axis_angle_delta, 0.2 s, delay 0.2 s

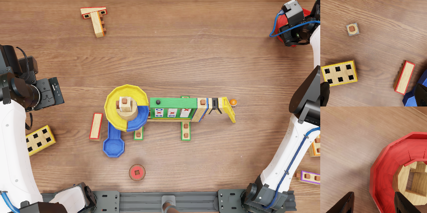R 577 -430 76, 53 3 -85, 40 -89 22, 41. L 274 345 221, 30 9 -95, 30 -95 1, 84. Camera 26 42 910, 31 -2 -95, -1 -100 2

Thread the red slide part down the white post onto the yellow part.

right position: 1.3 0.0 -2.5; rotation: 0.19 0.54 -0.82 1.5; gripper: 4.0
left position: 0.0 0.0 0.0; gripper: 8.5
